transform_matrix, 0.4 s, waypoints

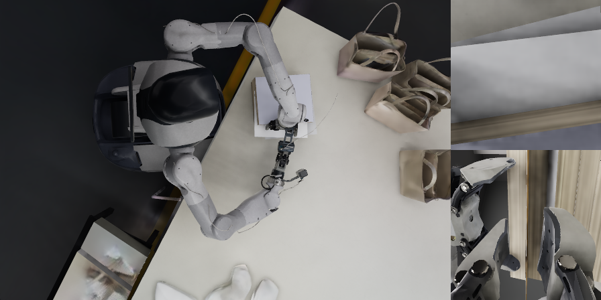R 446 -162 120, 32 95 0, 1 0 -100, 21. L 419 -89 125, -3 -26 -97, -99 12 0, 126. Camera 109 -174 2016, 3 0 -100, 100 -1 3
right matrix: 0.946 0.006 0.323 0.446 -0.323 -0.002 0.946 -0.162 0.006 -1.000 0.000 0.120; gripper: 0.021
left matrix: -0.112 -0.993 -0.027 0.419 -0.959 0.116 -0.258 -0.089 0.259 -0.004 -0.966 0.125; gripper: 0.126

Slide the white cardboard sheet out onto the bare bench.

right matrix: 0.947 0.004 0.322 0.448 -0.322 -0.002 0.947 -0.147 0.005 -1.000 -0.001 0.120
left matrix: -0.114 -0.993 -0.030 0.418 -0.959 0.117 -0.257 -0.088 0.259 -0.001 -0.966 0.124
